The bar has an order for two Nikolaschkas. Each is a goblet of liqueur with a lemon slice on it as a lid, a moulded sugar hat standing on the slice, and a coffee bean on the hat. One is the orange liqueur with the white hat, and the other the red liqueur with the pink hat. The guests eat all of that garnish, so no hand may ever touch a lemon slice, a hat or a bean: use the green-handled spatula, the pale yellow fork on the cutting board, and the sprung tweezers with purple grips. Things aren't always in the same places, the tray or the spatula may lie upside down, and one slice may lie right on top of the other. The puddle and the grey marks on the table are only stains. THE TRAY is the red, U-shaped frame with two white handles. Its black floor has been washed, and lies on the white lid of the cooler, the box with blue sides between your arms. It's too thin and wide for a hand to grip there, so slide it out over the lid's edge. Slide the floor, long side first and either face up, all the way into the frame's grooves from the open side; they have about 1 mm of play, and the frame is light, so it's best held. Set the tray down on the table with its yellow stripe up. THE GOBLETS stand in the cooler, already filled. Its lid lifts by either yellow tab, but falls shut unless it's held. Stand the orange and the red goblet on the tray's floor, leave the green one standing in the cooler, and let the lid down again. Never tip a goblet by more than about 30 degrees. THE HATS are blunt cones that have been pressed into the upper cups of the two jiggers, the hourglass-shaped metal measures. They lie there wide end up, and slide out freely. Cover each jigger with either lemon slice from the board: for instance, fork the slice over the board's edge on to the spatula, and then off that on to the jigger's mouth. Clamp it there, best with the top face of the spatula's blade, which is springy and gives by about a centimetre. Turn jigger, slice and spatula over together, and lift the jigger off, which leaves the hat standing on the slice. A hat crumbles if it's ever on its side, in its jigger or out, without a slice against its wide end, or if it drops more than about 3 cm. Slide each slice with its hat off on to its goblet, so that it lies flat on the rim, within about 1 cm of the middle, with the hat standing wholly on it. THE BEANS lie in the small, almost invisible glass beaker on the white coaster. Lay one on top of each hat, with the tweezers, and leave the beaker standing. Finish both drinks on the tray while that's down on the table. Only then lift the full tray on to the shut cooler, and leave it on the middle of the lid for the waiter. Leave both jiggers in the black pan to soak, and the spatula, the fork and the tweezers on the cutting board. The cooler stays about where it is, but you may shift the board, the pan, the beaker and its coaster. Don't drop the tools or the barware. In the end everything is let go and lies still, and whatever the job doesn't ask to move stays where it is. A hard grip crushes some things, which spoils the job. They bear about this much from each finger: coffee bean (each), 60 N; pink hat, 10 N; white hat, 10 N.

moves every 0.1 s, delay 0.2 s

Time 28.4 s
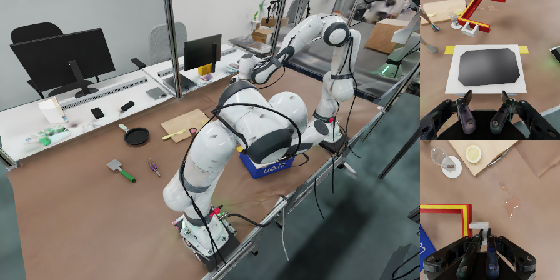C544 R560708548502600499509501600012e656576528 L593707430485591538593500536075e526577348

R533491479498526503490
R533491476498526503490
R532491476498525503490
R532491475499525502490
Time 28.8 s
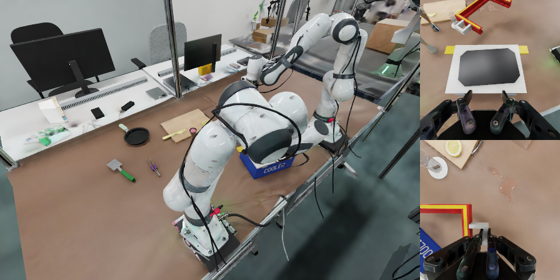C544 R572709544501600498537502593012e665572528 L593707430485591538593500536075e526577348

R531491475499525502490
R530491472500525503490
R529492469501524503490
R527493465501523503490
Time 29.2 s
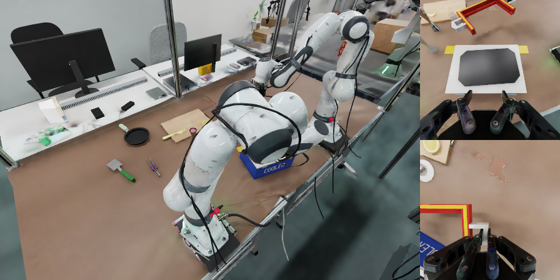C544 R584710537500600496562503579012e675570526 L593707430485591538593500536075e526577348

R525494463501522503490
R515493472501517503490
R513493471501516503490
R512494469501516503490
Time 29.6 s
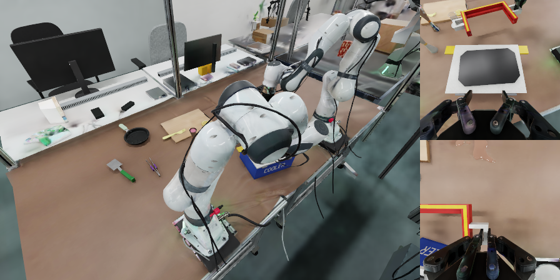C544 R594712526500600497579502561012e683569524 L593707430485591538593500536075e526577348

R509494470500514503490
R507495469500512503490
R504494471499510504490
R501493473499509504490
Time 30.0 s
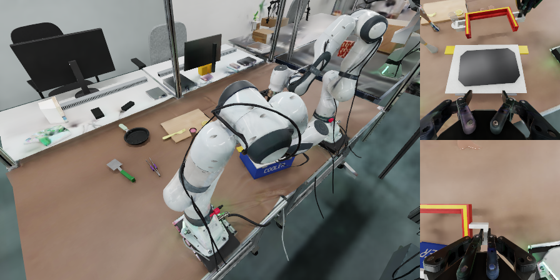C544 R601714519500600499588501548012e687569522 L593707430485591538593500536075e526577348

R498492477499507503490
R496491479499505503490
R494490481498504503490
R493490482498503503490
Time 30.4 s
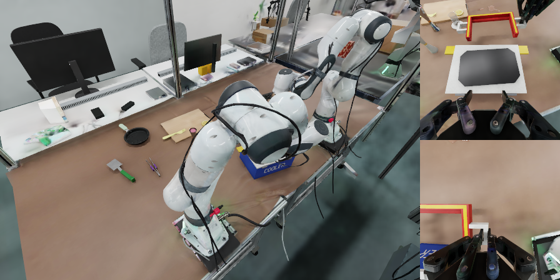C544 R604715513499600500591500541012e689569521 L593708430485591538593500536075e526577348

R493490482498503503490
R493491482498502503490
R493491482498502503490
R493490483498502503490
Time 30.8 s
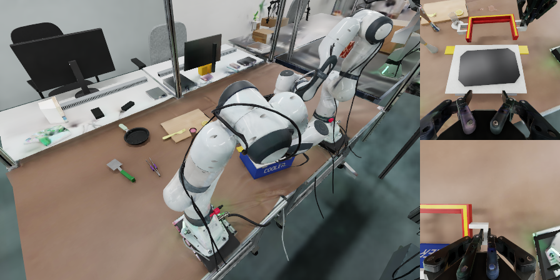C544 R605716511499600500593501538012e689569520 L593708430485591538593500536075e526577348

R491490486498502503490
R490489488498501503490
R489488490498500503490
R489488490498500503490
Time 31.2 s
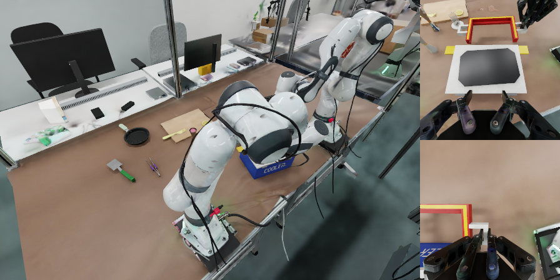C544 R606717509499600500593501536012e690569520 L593708430485591538593500536075e526577348

R489488490498500503490
R489488490498500503490
R489488490498500503490
R489488490498500503490
R490489492499499503490
R492491494
R494495497
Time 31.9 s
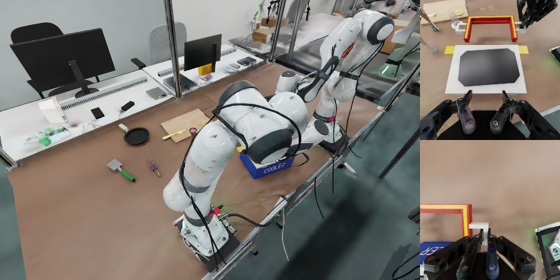C544 R605715507497600499594503535012e691569520 L594707430485591538593500536075e526577348

R496498499
R497499499
R497500499
R497500499
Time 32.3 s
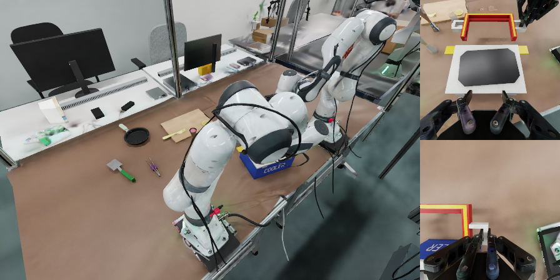C544 R604714507496600499593504536012e692569519 L594707430485591538593500536075e526577348

R497500499
R497500499
R497500499
R497500499
R497500499
R498500500
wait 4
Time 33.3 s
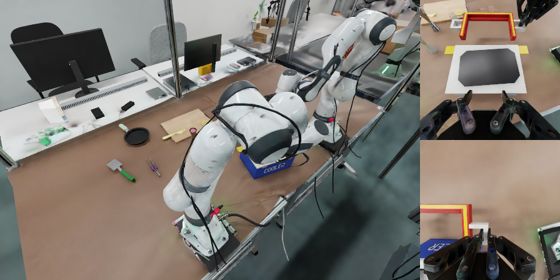C544 R603713506495600499593505536012e692569519 L594707430485591538593500536075e526577348

R502502498 L500502500495500498500
R503502494 L500505500490500496500
R504502491 L501508500484500493500
R505502489 L502509499479501491500
R506502488 L503507499476502489500
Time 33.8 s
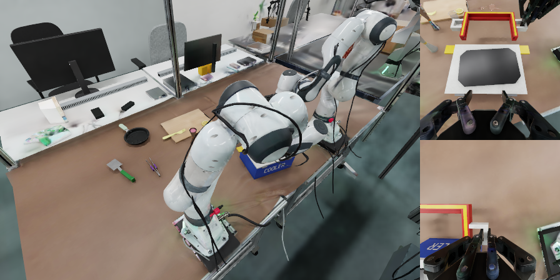C544 R604713505496600499593504536012e692569519 L593709430485593534593501538075e527578350

R506503488 L505504497474502488500
R506502491 L506500495475502487500
R505502494 L507497494476502487500
R504502497 L507498493483502489500
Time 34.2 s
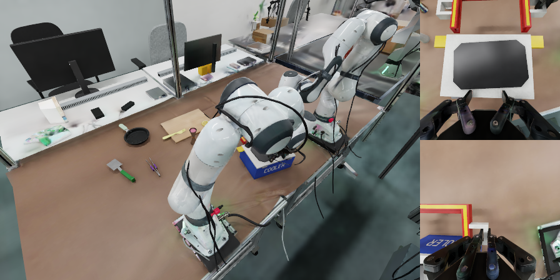C544 R605713502496600498592504538012e693569519 L592714432492599513592503539075e528578357

R504502498 L506500494488503492500
R504502499 L505502494493503494500
R503502499 L505503494495502495500
R503502499 L504503494497502496500
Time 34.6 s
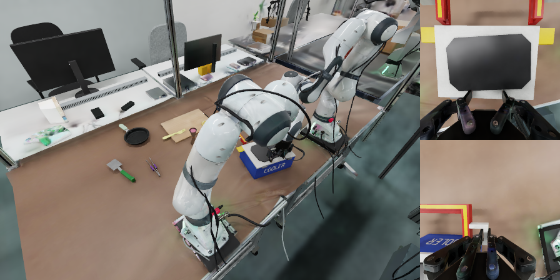C544 R605714502496600498593504538012e693569519 L593715432498600500592502538075e528578362

R503502500 L503503494497502497500
R503502500 L503503494497503497500
R503502500 L503503494497503497500
R503502500 L503503494497503497500
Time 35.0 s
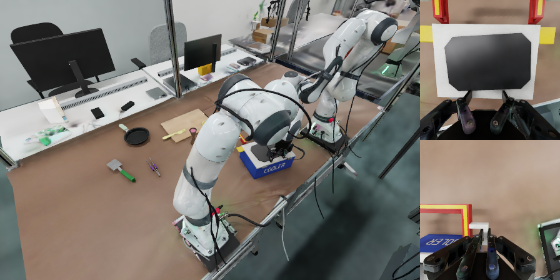C544 R605714502496600498593504537012e693569519 L593715432499600499592502538075e528579362

R502502501 L503503494497502497500
R502502501 L503503494498502497500
L503503494498502497500
L503503494498502497500
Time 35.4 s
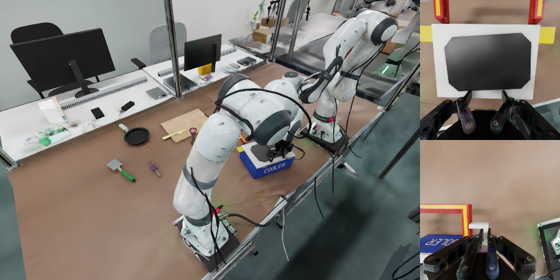C544 R606714501497600498593504536012e693569519 L593715432499600499592502538075e528579362

L503503494498502497500
L503503494498502497500
L502503495498502498500
L500503496
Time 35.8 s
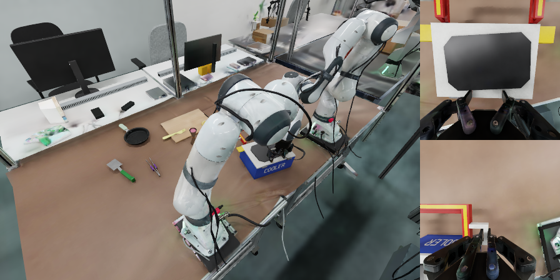C544 R606714502497600498593503536012e693569519 L594715431500600498593501538075e528579362

L500503496
L500503496
L500503496
L500503496
L500503496
L500503496
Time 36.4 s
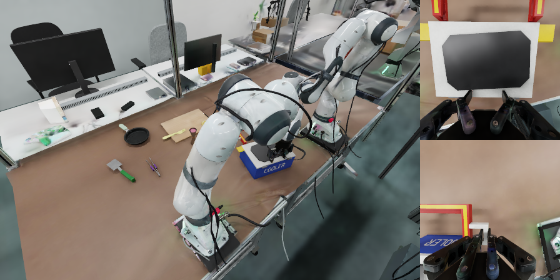C544 R606714502497600498593504536012e693569519 L594715431500600498593501538075e528579362

L500503496
L500503496
L500503496
L499502500
L498500503
L496500508
L494499512
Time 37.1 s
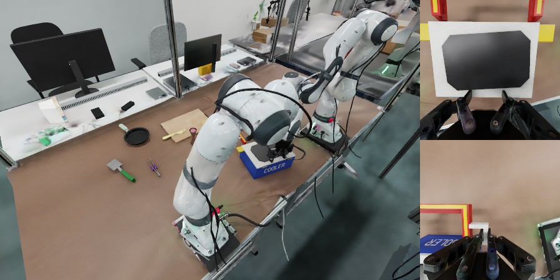C544 R606714502496600498593504536012e693569519 L594715431500600498593501537075e528579362

L492499518
L490499524
L490499526
L491499527
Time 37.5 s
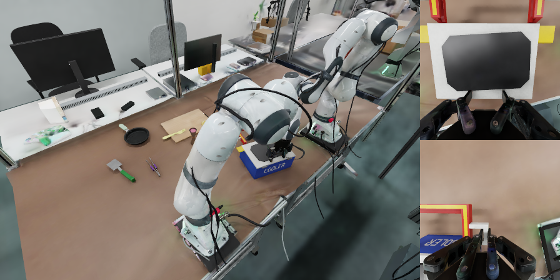C544 R606714502496600499593504536012e693569519 L592715433501600497593500537075e528579363

L492500526
L493500526
L493500525
L493500526
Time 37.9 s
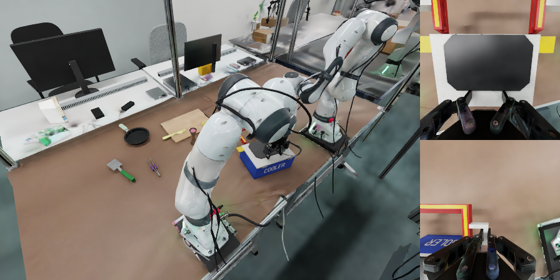C544 R606714502496600499593504536012e693569519 L590715438501600496593500537075e529579365

L493500526
L492500526
L500500500500500500500
L500500500
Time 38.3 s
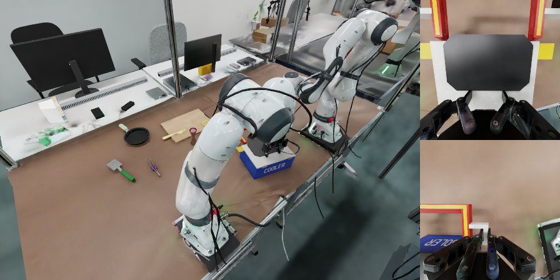C544 R606714502496600499593504536012e693569519 L589715441501600496593500537075e530580366

L501500498
L501500498
L501500498
L501500498
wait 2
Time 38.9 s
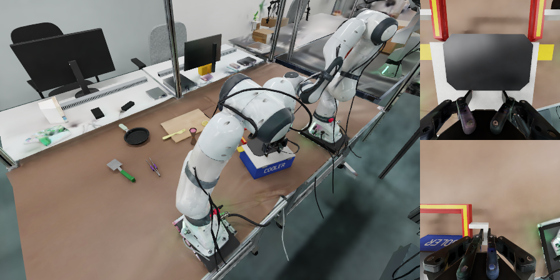C544 R606714502496600499593504536012e693569519 L589715441501600496593500536075e530580366

hold
L498500501
L498500501
L498500501
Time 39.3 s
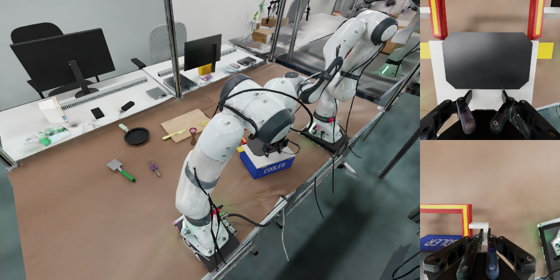C544 R606714502496600499593504536012e693569519 L590715441501600496593500537075e530580365

L498500501
L498500501
L498500501
L498500501
L498500501
L498500501
L498500501
L498500501
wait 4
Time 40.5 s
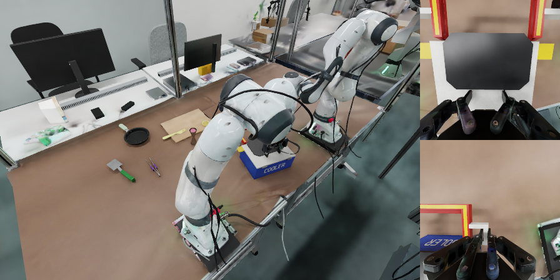C544 R606714502496600499593504536012e693569519 L589715441501600496593500537075e530580365

L499499502
L500499503501501500500
L499499506
L498499509
L497499512
L497499514
L498499515
L498499516
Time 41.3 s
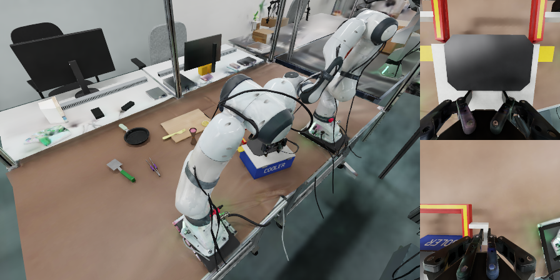C544 R606714502496600499593504536012e693569519 L588715443501600496593500537075e530580366

L499499517
L499499519
L499499521
L500499522
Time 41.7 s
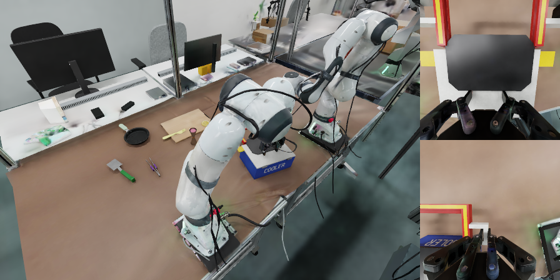C544 R606714502496600499593504536012e693569519 L586715445501600496593500537075e530581366

L500499523
L500499524
L500499525
L499499526
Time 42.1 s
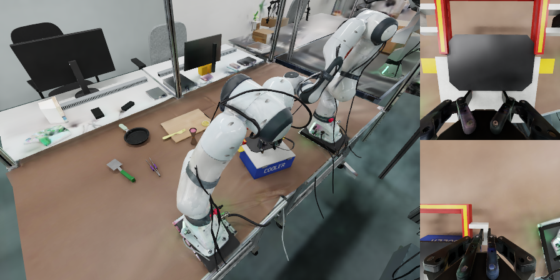C544 R606714502496600499593504536012e693569519 L584715449501600496593500537075e531581368

L499499527
L499499527
L500499527
L500499526
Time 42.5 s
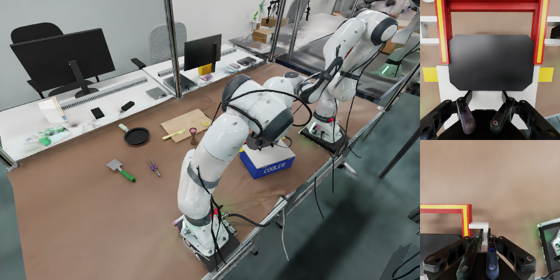C544 R606714502496600499593504536012e693569519 L582715455501600496593500537075e533583370

L500499526
L500499526
L500499527
L500499527
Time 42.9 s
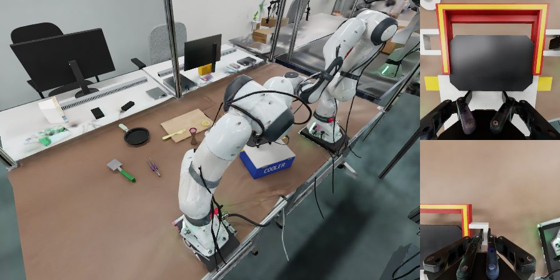C544 R606714502496600499593504536012e693569519 L580715460501600496593500537075e534585372

L501499525
L502499522
L503499519
L504500518
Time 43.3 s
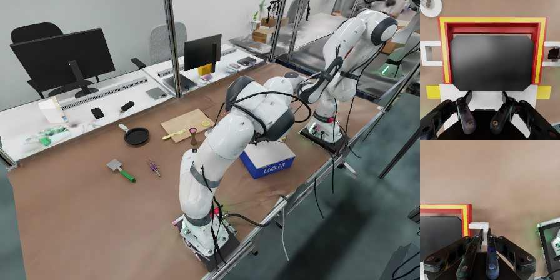C544 R606714502496600499593504536012e693569519 L577715465501600497593501537075e536586374

L504500517
L504500517
L504500515
L505500512
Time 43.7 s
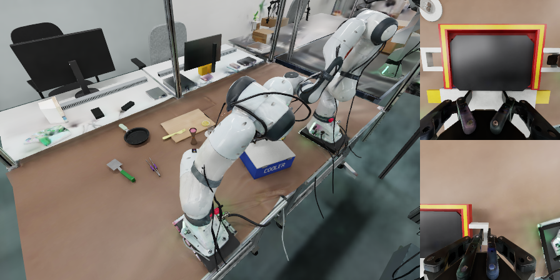C544 R606714502496600499593504536012e693569519 L577715468501600497593501537075e537587375

L506500510
L506500509
L508498504
L510496500501500500500
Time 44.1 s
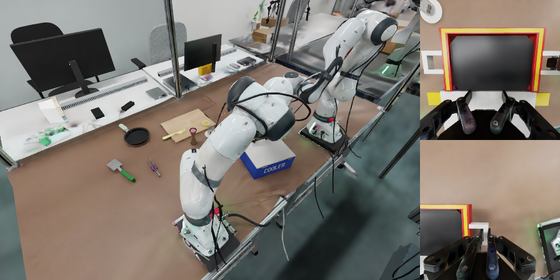C544 R606714502496600499593504536012e693569519 L576715469501600497593501537075e537588375

L511486496505500501500
L513476493509500503500
L512468491512500504500
L512463489513499504500
L509469490509499501500
L506478492505499498500
